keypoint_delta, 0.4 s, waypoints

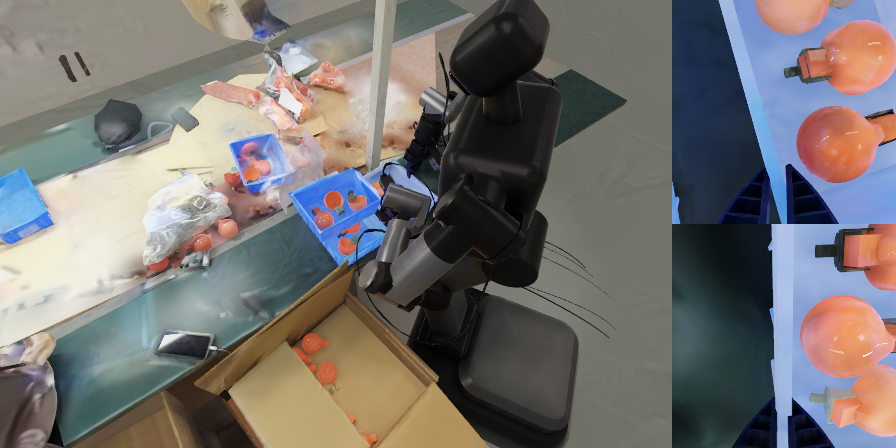R 270 1074 1005, -18 97 -14, -78 -23 -58, 5. L 194 1076 827, 0 85 52, 90 -22 37, 9. Camera 1148, 0 81 59, 100 0 0

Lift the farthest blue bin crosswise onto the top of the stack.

R499494499495498496504501502 L500494499493503496509499503
